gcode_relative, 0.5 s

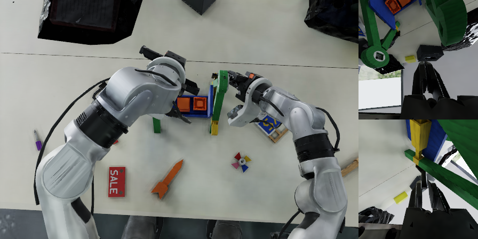R 440 -68 101, 57 58 -59, -12 77 63, 11. L 409 52 223, 64 -9 -76, 31 94 15, 0. Camera 145 19 834, 24 2 -97, 10 -100 0

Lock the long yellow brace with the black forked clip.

T1 G91 G1 X-1.5 Y1.5 Z14.9 A0.5 B0.0 C0.4 S0.0
